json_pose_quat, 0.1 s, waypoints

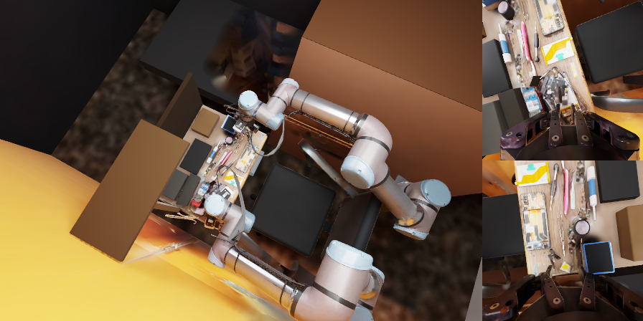R 826 -100 50, 0 -1 -100, 100 7 0, 60. L 703 299 58, 12 1 -99, -99 11 -12, 26. Camera 557 290 1291, 14 -19 -97, -78 -62 0
{"right": {"position": [0.826, -0.100, 0.050], "rotation": [0.001, 0.683, 0.731, -0.003], "gripper": 0.060}, "left": {"position": [0.703, 0.299, 0.058], "rotation": [0.046, -0.667, 0.743, -0.037], "gripper": 0.026}}

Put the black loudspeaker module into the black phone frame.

{"right": {"position": [0.831, -0.110, 0.049], "rotation": [0.001, 0.671, 0.741, -0.003]}, "left": {"position": [0.706, 0.299, 0.055], "rotation": [0.052, -0.664, 0.745, -0.034]}}
